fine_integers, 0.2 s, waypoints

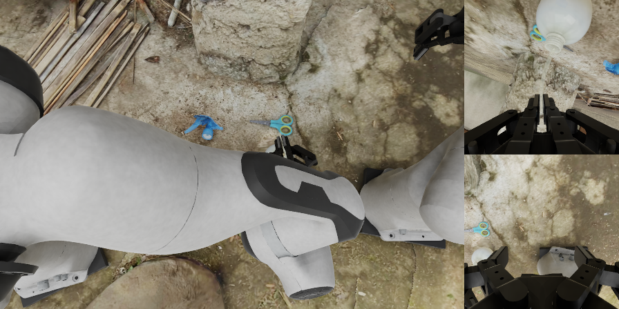R 215 -418 335, 0 0 -100, -33 -94 0, 85. L 145 -131 166, 89 -9 -44, -7 94 -33, 5. Camera -81 11 853, 30 -4 -95, -13 -99 0
21537,-41760,33535,30951,-5293,-49,8490,14486,-13132,16646,-2863,20194,-2984,473

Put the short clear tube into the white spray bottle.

21539,-41779,33544,30945,-5295,-52,8490,14226,-13301,14145,-2794,20205,-2913,0
